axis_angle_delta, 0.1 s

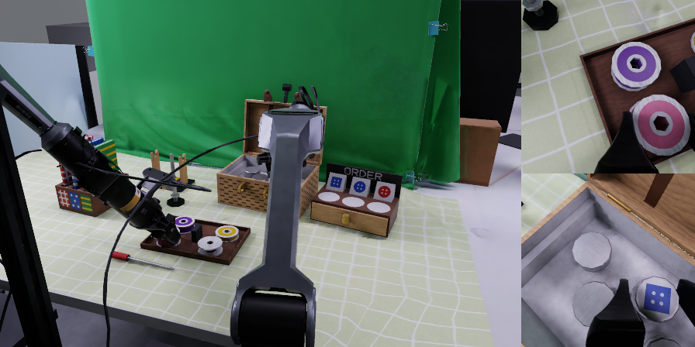R 584 -123 73, 49 35 -80, 60 -80 1, 51. L 278 32 29, 54 -20 -82, -33 -94 1, 50. Camera -370 -413 490, 87 31 -39, 34 -94 0

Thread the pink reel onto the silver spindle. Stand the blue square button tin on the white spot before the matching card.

right position: -0.3 0.0 -1.3; rotation: -0.07 1.00 0.01 1.5; gripper: 4.7
left position: 0.1 0.1 -0.2; rotation: 0.82 -0.22 0.52 0.7; gripper: 0.8
